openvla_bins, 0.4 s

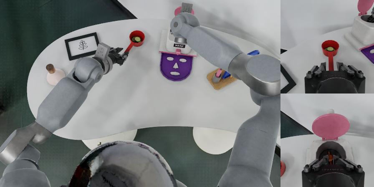R 181 -273 1264, 11 -15 98, 98 17 -8, 13. L -67 -190 1257, 40 -38 83, 86 47 -20, 31. Camera 1143, 0 -39 -92

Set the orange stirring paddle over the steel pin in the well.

128 130 134 128 128 128 0 128 128 128 128 128 128 81
